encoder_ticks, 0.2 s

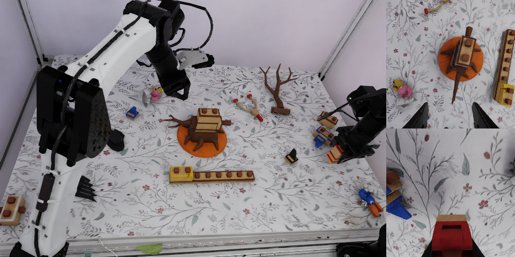R joints 4 96 63 -58 1 83, 284 -396 68, 0 -1 -100, -99 -14 0, 31. L joints -28 129 132 -74 20 45, 416 110 198, 12 -46 -88, -97 -22 -2, 53. Camera -122 206 699, 62 -18 -77, -10 -98 15
2090,3140,2768,1390,2056,2990,31,1728,3516,3553,1203,2276,2564,53

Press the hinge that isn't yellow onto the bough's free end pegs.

2130,3152,2824,1346,2053,2864,18,1732,3499,3521,1230,2277,2549,53
